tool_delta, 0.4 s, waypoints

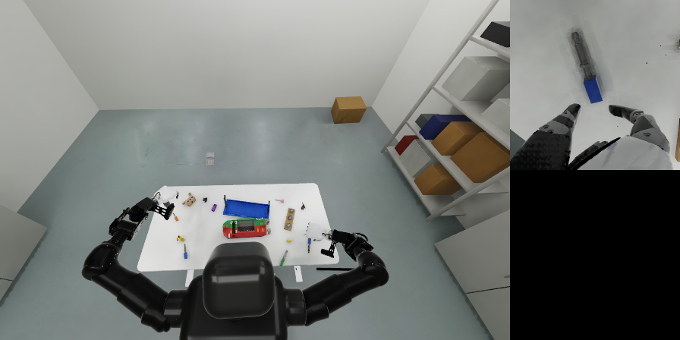R 342 1104 398, 2 100 6, -87 -1 50, 30, tips -1 123 193, 0 172 211, -15 121 160, -37 126 155, -59 132 151. L -434 956 550, 8 98 19, 39 -20 90, 30, tips 5 104 200, 7 168 213, 18 115 159, 40 119 155, 62 123 151. Camera 1141, 1 77 63, 100 -2 0

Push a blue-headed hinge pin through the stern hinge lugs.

R503497528501501501506t500501500i500499500 L500500499500500500504t500501500i500499500
